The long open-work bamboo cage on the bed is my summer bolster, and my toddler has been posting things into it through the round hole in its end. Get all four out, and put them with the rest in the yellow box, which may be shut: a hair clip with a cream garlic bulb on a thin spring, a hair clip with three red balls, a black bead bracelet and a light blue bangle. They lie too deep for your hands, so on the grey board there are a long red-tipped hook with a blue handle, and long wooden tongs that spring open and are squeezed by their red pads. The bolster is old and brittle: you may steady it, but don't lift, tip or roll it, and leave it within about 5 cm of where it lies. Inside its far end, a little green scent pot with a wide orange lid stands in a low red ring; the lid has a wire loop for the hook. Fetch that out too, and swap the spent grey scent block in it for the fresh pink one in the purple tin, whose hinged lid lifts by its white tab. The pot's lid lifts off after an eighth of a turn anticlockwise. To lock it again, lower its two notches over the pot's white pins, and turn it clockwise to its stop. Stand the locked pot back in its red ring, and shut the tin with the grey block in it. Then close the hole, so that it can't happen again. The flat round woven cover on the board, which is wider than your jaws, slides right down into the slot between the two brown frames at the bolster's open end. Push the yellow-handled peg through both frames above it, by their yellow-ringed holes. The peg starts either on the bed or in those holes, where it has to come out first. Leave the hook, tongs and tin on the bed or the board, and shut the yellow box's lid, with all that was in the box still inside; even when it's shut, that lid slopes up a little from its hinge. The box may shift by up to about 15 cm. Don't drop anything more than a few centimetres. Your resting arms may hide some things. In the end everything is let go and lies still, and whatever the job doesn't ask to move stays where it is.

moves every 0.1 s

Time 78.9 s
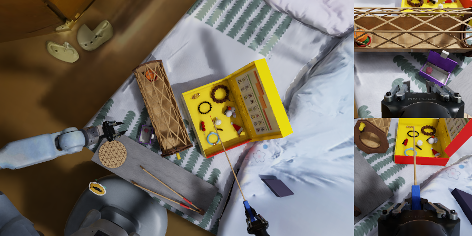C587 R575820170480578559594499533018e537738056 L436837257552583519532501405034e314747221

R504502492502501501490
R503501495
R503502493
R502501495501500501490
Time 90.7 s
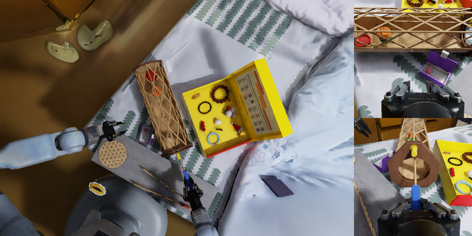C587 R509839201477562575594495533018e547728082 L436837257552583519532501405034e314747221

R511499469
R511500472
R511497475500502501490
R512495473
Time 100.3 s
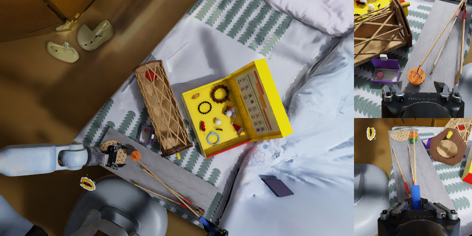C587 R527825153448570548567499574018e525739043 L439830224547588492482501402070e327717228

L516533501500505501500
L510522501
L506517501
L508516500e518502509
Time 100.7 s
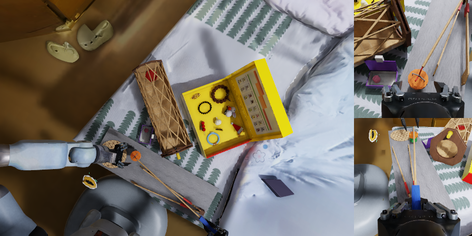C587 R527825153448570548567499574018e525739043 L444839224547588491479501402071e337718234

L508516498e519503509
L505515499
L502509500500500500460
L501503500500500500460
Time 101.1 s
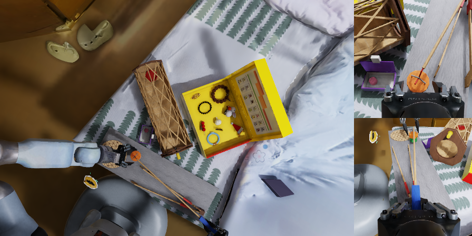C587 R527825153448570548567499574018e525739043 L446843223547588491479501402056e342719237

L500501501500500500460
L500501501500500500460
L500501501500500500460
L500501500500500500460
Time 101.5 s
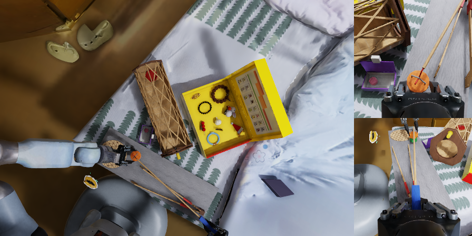C587 R527825153448570548567499574018e525739043 L446843223547588491479501402048e342719237

L500497500
L500493500
L500487501
L500483501
L490488510
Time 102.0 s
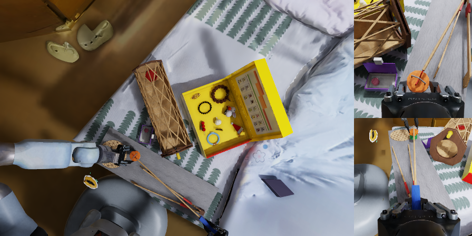C587 R527825153448570549567499574018e525739043 L445839224546588491478501402048e339717235

L482495516
L483500516
L484501508500498500490
L483501502500497500490
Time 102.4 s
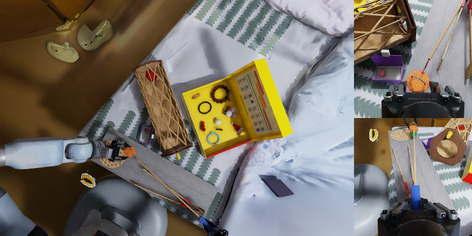C587 R527825153448570549567499574018e525739043 L439838228547588491480501402048e333717232

L483502498500497500490
L488501498
L490501497500498500490
L492501496
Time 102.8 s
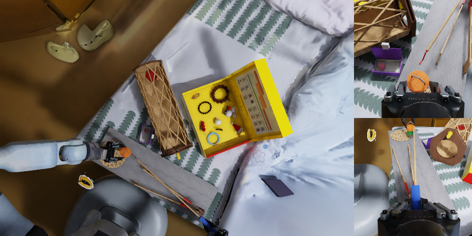C587 R527825153448570549567499574018e525739043 L434839228547588493483501401048e327718229

L492502495500498500490
L492502497
L492501496499498500490e496497496
L493501496e497496496
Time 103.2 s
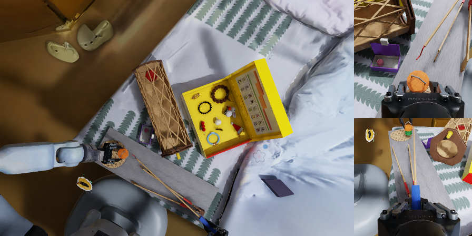C587 R527825153448570549567499574018e525739043 L431839226547588494485501401048e324718227

L495501497
L498500499
hold
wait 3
R500505508500498501490
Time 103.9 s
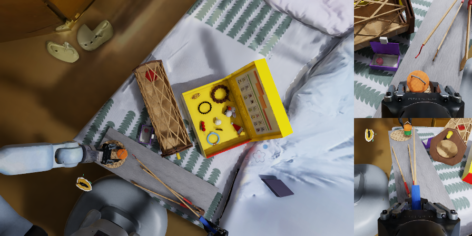C587 R527826153447570548567499574018e526739044 L430839226547588494486501401048e324718227

R500511516
R501517525500497501490
R501520528500496502490
R501521529500496502490
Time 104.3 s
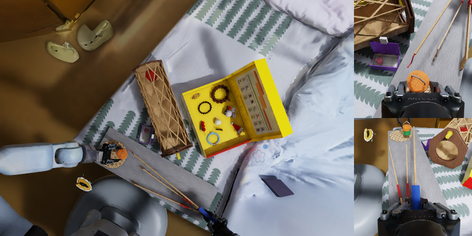C587 R527831164444568546563499578018e536738056 L430839226547588494486501401048e324718226

R501522527500497502490
R500522527500497502490
R501519523
R499521522500498501490
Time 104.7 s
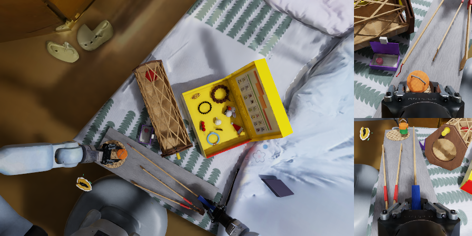C587 R526839175440567545560500580018e545738071 L430839226547588494486501401048e324718226

R495524524501497502490
R492526526501496502490
R497519516
R498517508500500501490
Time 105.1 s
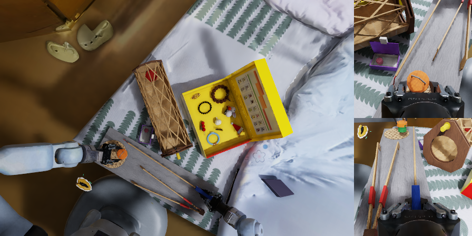C587 R524847183437565543556500583018e549739085 L430839226547588494486501401048e324718226

R497519506501500501490
R496521503e505501523
R499519501e504499520
R502513499
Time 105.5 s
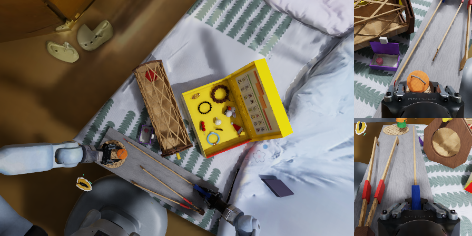C587 R523854184436564543556499583018e551740091 L430839226547588494486501401048e324718226

R502509501
R500505500499500500540
R500503500499500500540
R500501500500500500536
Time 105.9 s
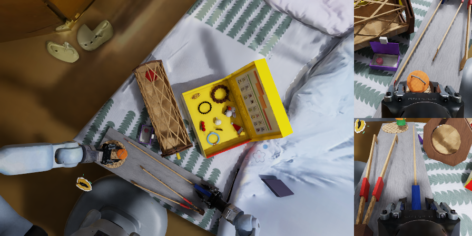C587 R523855184436564543556500583047e551740093 L430839226547588494486501401048e324718226

R500501500500500500517
hold
hold
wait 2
R503489498
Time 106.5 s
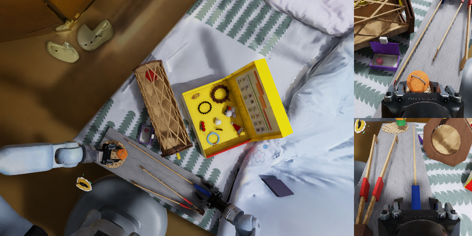C587 R523855184436564543556500583057e551740092 L430839226547588494486501401048e324718226

R506477496
R508468497
R507468497
R504480499
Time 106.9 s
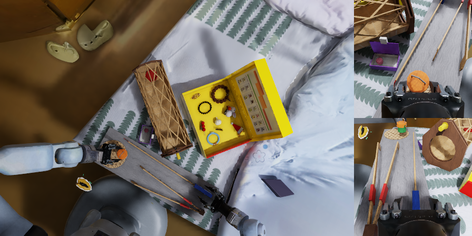C587 R526845182437564543556500583057e549737085 L430839226547588494486501401048e324718226

R501492501
R498498500
hold
hold
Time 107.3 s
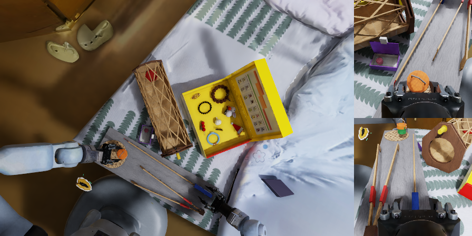C587 R526843182436564543556500583057e549737084 L430839226547588494486501401048e324718227

hold
R493499503501502501500 L504500499
R485498507502503502500 L508499498500502500490
R473497511503504504500 L513498497501504500490
R466496514504505505500 L516497497501504500490
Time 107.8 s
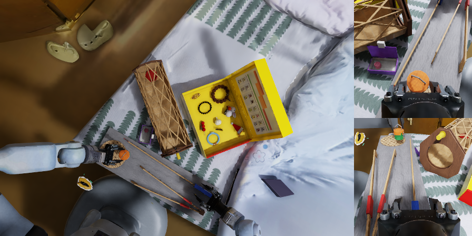C587 R521842186437562547559499580057e549737083 L433839225547588493483501401048e327717228

R465496513504505505500 L517497497500504500490
R465496512503505505500 L518497498500504500490
R464497513503505505500 L518497498500505500490
R462497513504505505500 L518497497500505500490
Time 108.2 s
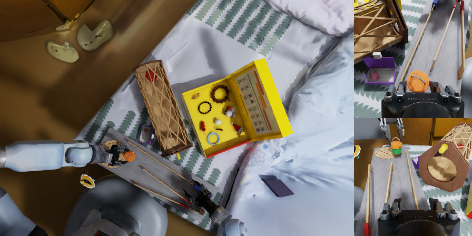C587 R509841192438555556566498575057e549738082 L440838223547588490477501403048e335715232

R475499507502503503500 L511499499
R475498506502503503500 L512499498500503500490
R472497513503505504500 L515498497500504500490
R462496513503505505500 L519496497500505500490
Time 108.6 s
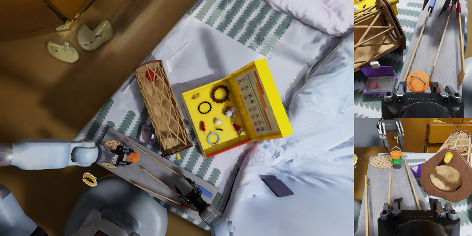C587 R497839198440549563571497570057e549739084 L446837222546588487471501404048e341714235

R475498507502502503500 L511498499
R475498506502503503500e503498513 L512498499500502500490
R472498512503505504500e504499519 L515498497500503500490
R461495513504504505500 L519497496500505500490
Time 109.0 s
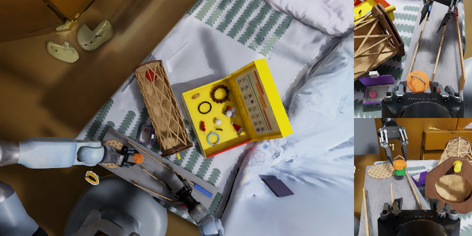C587 R486838203442543569576498565057e550740089 L451836221545588485466501406048e347713237

R476497507502503503500 L511499498500503500490
R478499504501502503500 L510499499500502499490
R480498509502504503500e503501520 L511499498500503500490
R476497508502503503500e503501523 L512498498500503500490
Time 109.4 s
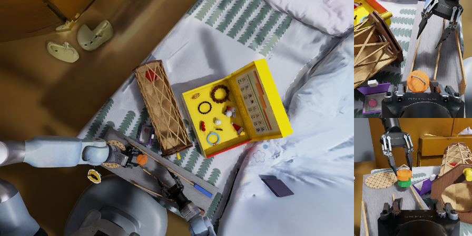C587 R478837206444539573579499561057e551741095 L455835220544588483462501408048e352712238

R481498505502502502500 L510498499
R485498505502502502500 L508499499500502500490
R488500503 L506499499
R490499503501501502500 L505499500
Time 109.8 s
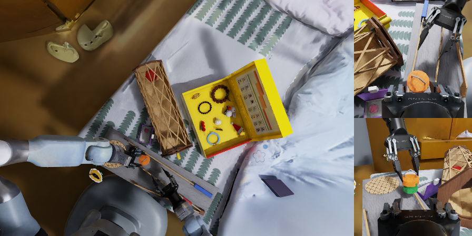C587 R473836208445536575580499559057e552742100 L458834220544588482460501408048e355712239

R492499503e501499514 L505500500
R492500502500501501500e501498515 L505500500500501500490
R493499503501501501500 L505500500
R492499503 L505499499
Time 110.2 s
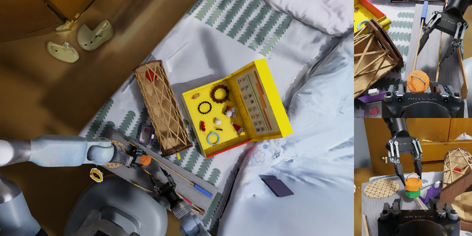C587 R470835209445534577581499558057e552742104 L459834219544588481459501409048e356712239

R493501501 L504500499500501500490
R496500501 L502500500
hold
hold
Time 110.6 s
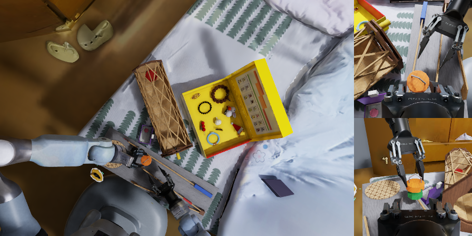C587 R469835210445534577581500558057e552743106 L460834219543588481458501409048e357712239

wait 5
R497503506
R493505511
R490507515
R491508515
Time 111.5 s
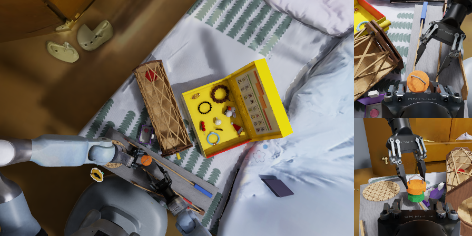C587 R465837214445534577581500558057e551745111 L460834219543588481458501409048e357712239

R492507513500500501500e497504526
R497505508e498500519
R498504506
R499503507
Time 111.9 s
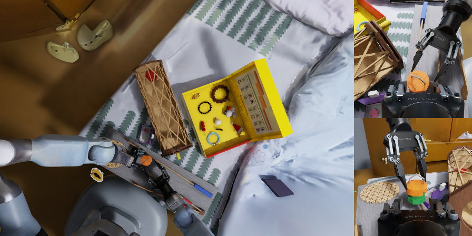C587 R463839217445533576581501558057e551746118 L460834219543588481458501409048e357712239

R497503507
R497504506
R499502504
R499502504e498498511
